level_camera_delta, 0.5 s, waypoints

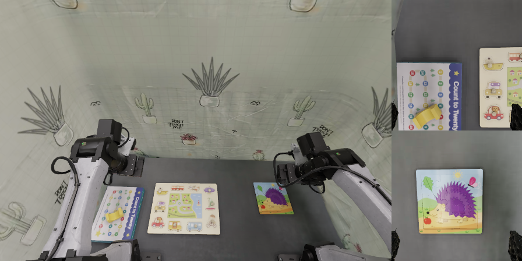R 355 646 352, -3 95 31, 100 4 -3, 94. L -247 586 359, -2 93 35, 100 4 -5, 94. Camera 825, 0 73 68, 100 1 0

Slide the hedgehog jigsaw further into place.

R498480494506499502500 L500500499499501500501
